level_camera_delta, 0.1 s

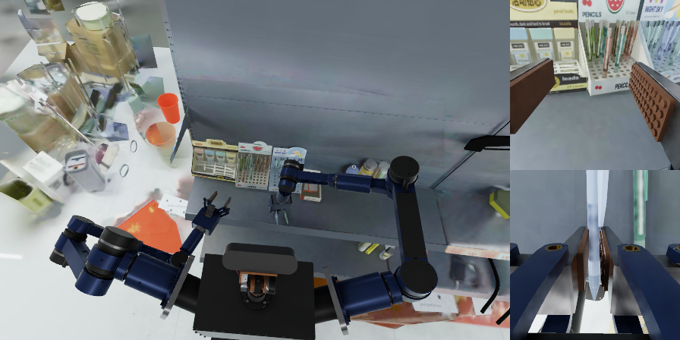R 121 1236 564, -4 99 16, 99 2 10, 8. L -116 1136 584, 40 21 89, 91 0 -41, 58. Camera 1272, 2 84 54, 100 -2 0

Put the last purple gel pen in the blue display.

R508481510523500502495 L500500500500500500501
